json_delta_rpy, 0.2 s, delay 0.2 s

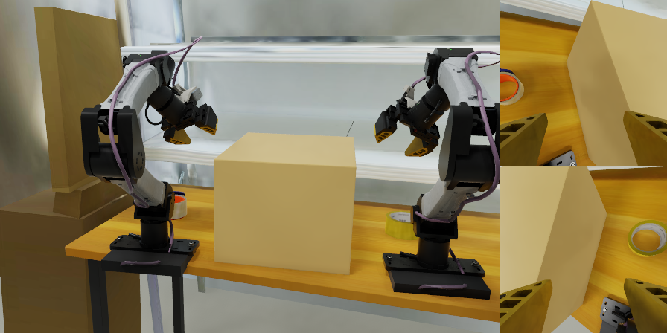R 121 -232 259, 46 47 -75, 25 -88 -40, 74. L 137 235 263, 58 -46 -67, -27 -89 38, 75. Camera -970 -60 461, 96 15 -24, 15 -99 1

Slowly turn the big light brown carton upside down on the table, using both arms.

{"right": {"position": {"x": 1.7, "y": -4.1, "z": 2.1}, "rotation": {"roll": -1.7, "pitch": 0.2, "yaw": -0.9}, "grip": 0.80}, "left": {"position": {"x": 2.1, "y": 4.8, "z": 2.1}, "rotation": {"roll": 0.9, "pitch": -0.1, "yaw": 1.1}}}
